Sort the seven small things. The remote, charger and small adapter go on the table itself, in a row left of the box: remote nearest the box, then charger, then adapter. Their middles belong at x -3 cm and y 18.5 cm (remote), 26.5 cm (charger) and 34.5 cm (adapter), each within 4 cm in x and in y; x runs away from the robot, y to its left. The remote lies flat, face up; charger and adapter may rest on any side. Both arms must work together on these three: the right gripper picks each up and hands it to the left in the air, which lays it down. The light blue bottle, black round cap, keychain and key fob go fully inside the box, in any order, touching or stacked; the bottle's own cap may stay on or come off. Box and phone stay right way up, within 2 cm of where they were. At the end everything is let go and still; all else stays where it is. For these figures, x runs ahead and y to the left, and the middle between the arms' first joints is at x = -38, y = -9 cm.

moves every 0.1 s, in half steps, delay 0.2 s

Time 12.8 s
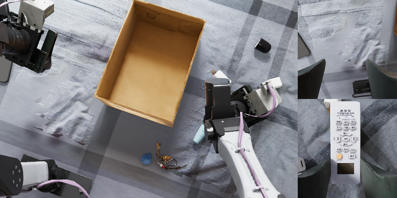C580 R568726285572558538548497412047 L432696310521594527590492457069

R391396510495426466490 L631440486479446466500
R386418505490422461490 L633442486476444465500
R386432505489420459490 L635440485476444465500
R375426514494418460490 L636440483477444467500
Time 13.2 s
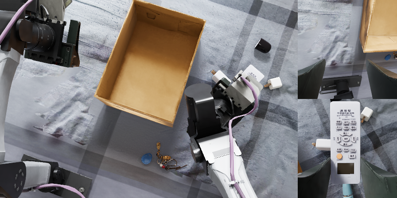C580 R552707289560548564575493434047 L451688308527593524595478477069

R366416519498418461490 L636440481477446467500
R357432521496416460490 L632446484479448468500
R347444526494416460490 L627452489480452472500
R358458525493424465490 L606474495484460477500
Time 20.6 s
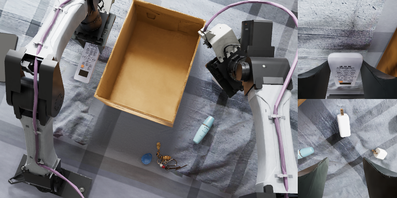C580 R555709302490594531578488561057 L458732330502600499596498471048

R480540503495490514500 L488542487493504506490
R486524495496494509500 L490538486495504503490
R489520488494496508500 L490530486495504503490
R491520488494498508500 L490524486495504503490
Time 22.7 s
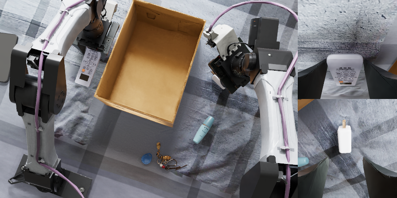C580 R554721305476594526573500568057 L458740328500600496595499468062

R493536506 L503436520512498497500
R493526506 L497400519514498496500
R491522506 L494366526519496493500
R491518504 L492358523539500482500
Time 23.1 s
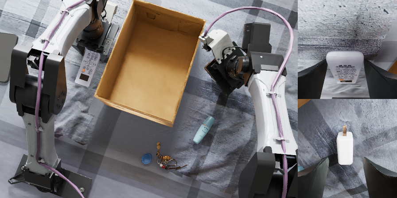C580 R553729306476594525573500569057 L457738326498600493594500467062

R489516505 L487358514557504473500
R491510504 L477372498561508472500
R491506504 L476394486554512476500
R493502504 L481418484540512479500
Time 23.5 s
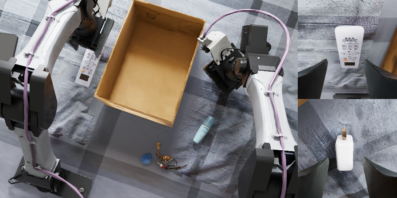C580 R553732306476594525572500569057 L454724326502600508594501465062

R493500504 L486428485530510482500
R493500504 L495440497523506484500
R493500504 L503448505519502487500
R495500503 L508456508515502488500
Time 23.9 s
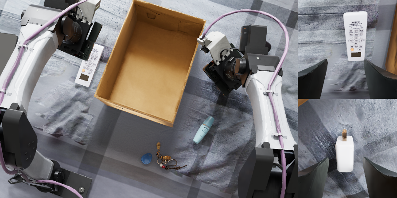C580 R553733306476594525572500569057 L450716322510596525592501460062

R496500501 L508460508513500488500
L508458508513500488500
L506456509514498490500
L506462509512498491500
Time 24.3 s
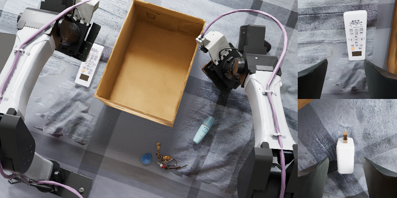C580 R552733307476594526572500569057 L450715322511596527591501459062

L504474507507498494500
L504488507
L502492506
L502492506
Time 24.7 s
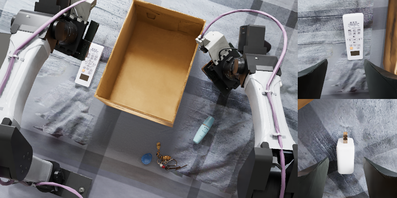C580 R552733307476594526572500569057 L450711323515594531591499459062

L502494506
L501496504
hold
hold
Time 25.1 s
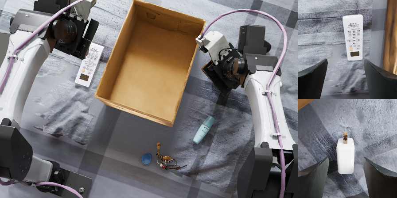C580 R552733307476594526572500570057 L450710323515593532591499459062

R500498500500502500460
R500498500500502500460
R500498500500500500460
R500500500500500500475
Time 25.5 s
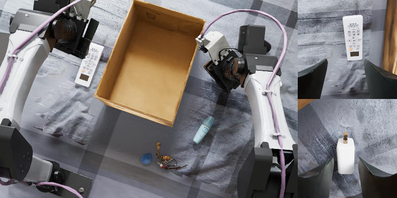C580 R552733307476594526572500569033 L451710323515593532591499459062

R500500500500500500475
R500500500500500500475
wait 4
R500462508506500500490 L517492487507514494486
R502424516510500499490 L534482472511526487486
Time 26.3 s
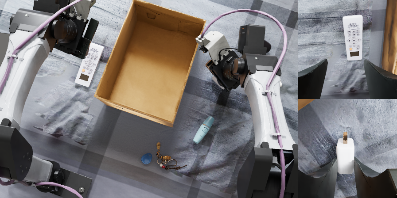C580 R552733307476594526572500569026 L451710323515593532591499459062

R504380514516494504490 L547468452524548473492
R506340521527488509490 L555454434534564462500
R482312517541470522490 L566448427540580456500
R455294510550454532490 L572452427542588454500
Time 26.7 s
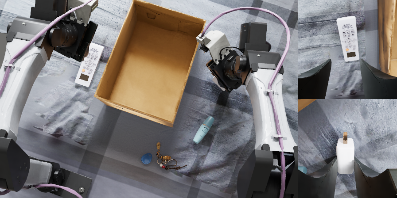C580 R551728305474594522572503570026 L454707321526589537587496450049

R416316493552440542490 L570460428541590452500
R381348480552430548490 L572464427543592450500
R356378472553426552490 L577460424544594447500
R339398468554424554490 L581454421546596447500
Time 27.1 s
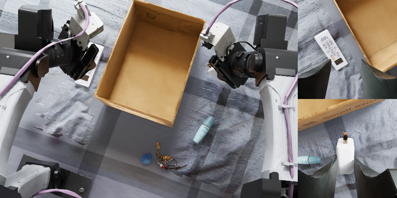C580 R544705305454584530556502583026 L462699311558572537560492421049

R334428465547428552490 L591456420544594445500
R342450465540436550490 L597460421543590443500
R373462467529452540490 L589468444537568453500
R405462467522466529490 L581478460532548465500
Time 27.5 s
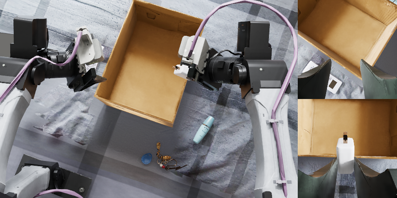C580 R519696301425562524525493597026 L473693302585549517520499402049

R446456477518480520490 L561490474519528476500
R477454483514488513490 L547504473505516486500
R494454491513494509490 L528508474496510493500
R498456494512496507490 L515508471490506494500
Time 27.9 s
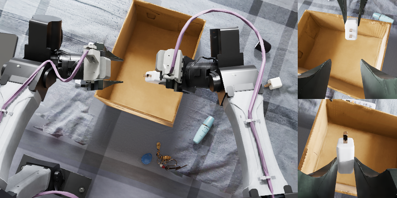C580 R505697298415550514509489599026 L484689301594534505499518402049

R498458494512496505490 L508508475493506496500
R501460496514498505490 L506508476493506496500
R501464496511498503490 L507508478495506495500
R501476498507498502490 L507508478495506495500
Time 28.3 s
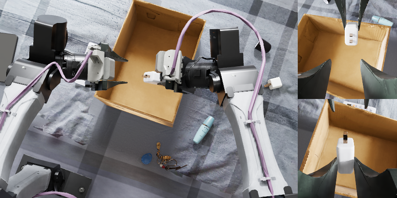C580 R504695298414548513508488599026 L486690300594533504498517401049

R500494500 L505504480497506497500
R501502504 L505498486
R501502504 L502496493
R501502504 L501498496
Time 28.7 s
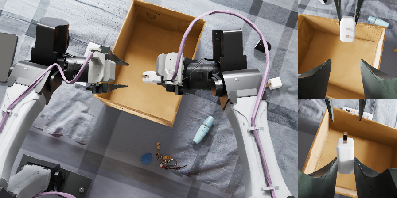C580 R503691297413546514507483598026 L487691298595532501496514401049

R501502504
R499502504
R499502504
R501502504
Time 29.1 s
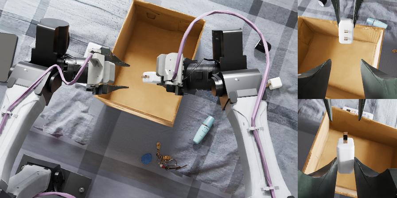C580 R503691296413547514507484598026 L487690297595531500495514401049

R501504504
R501506502
R501508502
R501508502
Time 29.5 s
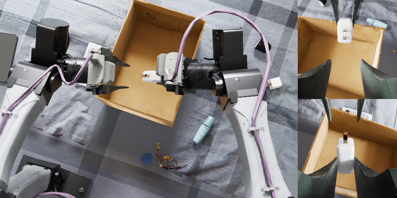C580 R503690297413546514507483598026 L487690297595531500495515401049

R501506502
hold
hold
hold
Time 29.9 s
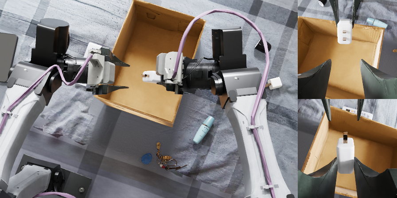C580 R503691297413547514507484598026 L487690297595531500495515401049

hold
L513502501
L526504504
L538508504499498502500
L543514505493494506500
L538518504489492507500
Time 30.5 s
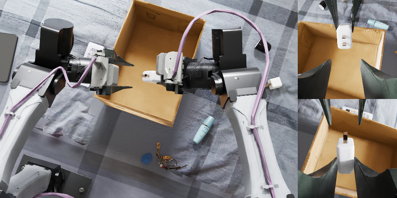C580 R503691297413547514507484598026 L490690297595530499493519402049

L531522506487490507500
L523524508487490505500
L519524509487490505500
L515526510487492505500
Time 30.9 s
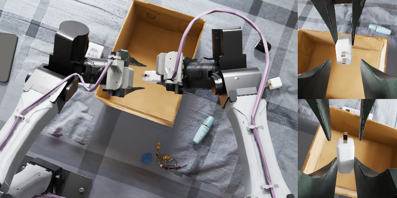C580 R503691297413547514507484598026 L497690297595530499492521403049

L511524510489492505500
L507522511491492504500
L503518510491494504500
L501516510491494504500
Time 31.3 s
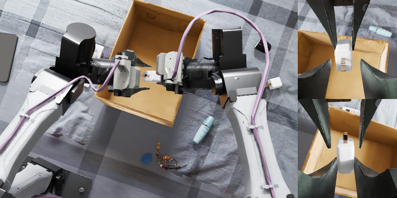C580 R503691297413547514507484598026 L500691297595531499493520402049

L501514510493494504500
L501514510493494504500
L501514510493494504500
L500510508495496503500
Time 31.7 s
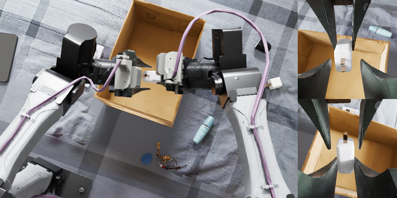C580 R503691297413547514507484598026 L500692297595531500494518402049

L500504506
L501500504
L501496504
L501496504
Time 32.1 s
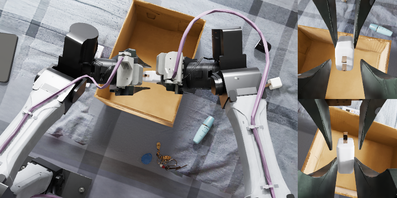C580 R503691297413547514507484598026 L500694298594533501495515401049

L501496502
L501494502
L501494502
L501494502
L501494502
L501494502
L501494502
L501494502
L501496502
hold
